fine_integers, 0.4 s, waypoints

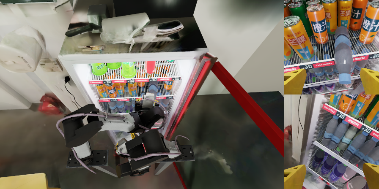R 95 32 -2, 91 35 -23, 42 -82 38, 80. L 266 -100 121, 92 -12 -38, -14 -99 -4, 75. Camera -151 -48 852, 53 -3 -84, -6 -100 0
9499,3157,-197,22737,9261,19324,8048,26607,-9985,12115,25604,-2174,17291,7498

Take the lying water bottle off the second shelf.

9512,3143,-171,22734,9232,19344,7978,25135,-11332,8681,25767,-2533,15993,7544
